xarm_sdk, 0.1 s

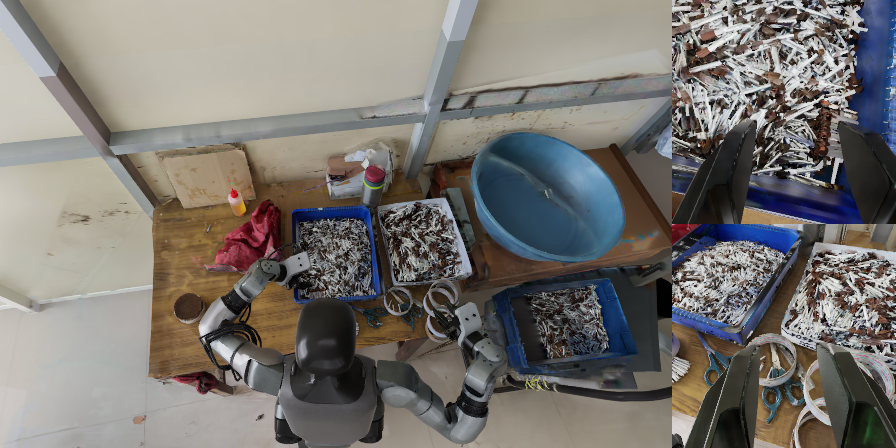R 182 -269 206, 77 48 -42, 50 -86 -5, 30. L 289 76 95, 21 -68 -70, -95 -30 0, 47. Camera -121 1 1166, 48 1 -88, 5 -100 2
right.set_servo_cartesian([182.0, -269.5, 205.7, -173.1, -65.1, 24.1])
right.set_gripper_position(307)
left.set_servo_cartesian([289.1, 75.6, 94.7, 179.6, -45.3, -72.0])
left.set_gripper_position(486)

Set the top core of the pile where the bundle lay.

right.set_servo_cartesian([188.5, -270.4, 186.7, -174.9, -58.4, 29.0])
right.set_gripper_position(275)
left.set_servo_cartesian([284.0, 92.8, 115.2, 179.1, -46.9, -67.0])
left.set_gripper_position(492)
